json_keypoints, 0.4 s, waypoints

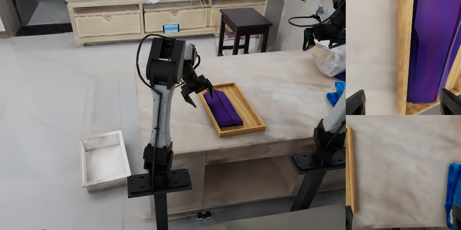R 275 -338 299, 48 0 -88, -1 -100 0, 98. L 323 71 73, -6 -43 -90, 9 -90 43, 74. Camera -625 332 789, 77 -11 -63, -15 -99 -1
{"right": {"points": [217.8, -337.3, 404.6, 275.7, -278.8, 299.2, 274.3, -397.0, 299.1]}, "left": {"points": [329.4, 122.5, 180.9, 327.2, 28.3, 93.0, 318.3, 112.7, 52.9]}}

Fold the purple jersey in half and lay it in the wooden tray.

{"right": {"points": [217.8, -337.3, 404.7, 275.8, -278.8, 299.4, 274.4, -397.0, 299.3]}, "left": {"points": [339.3, 125.1, 230.7, 343.0, 29.3, 140.5, 337.1, 129.4, 99.1]}}
